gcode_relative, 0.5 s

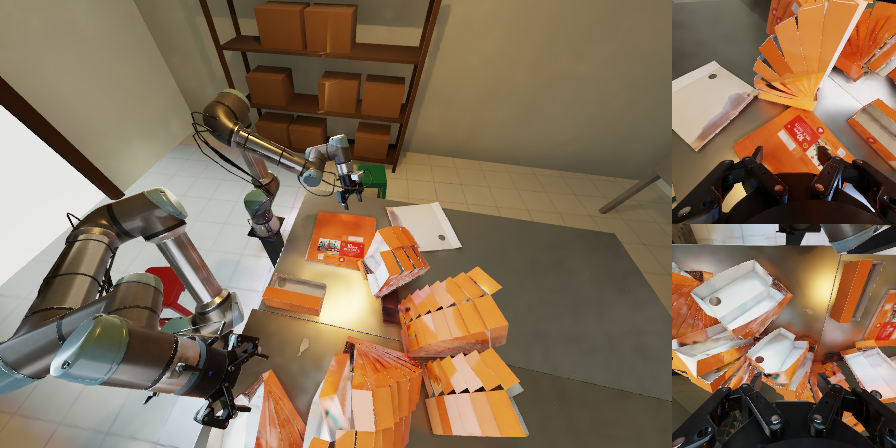R 374 -360 427, 50 1 -87, -1 100 1, 88. L 477 379 221, 33 -36 -87, -58 -81 12, 88. Camera 543 -343 1016, -13 59 -79, 98 21 0

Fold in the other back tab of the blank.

T2 G91 G1 X130.5 Y1.1 Z-38.7 A-6.0 B-10.6 C-5.3 S87.6
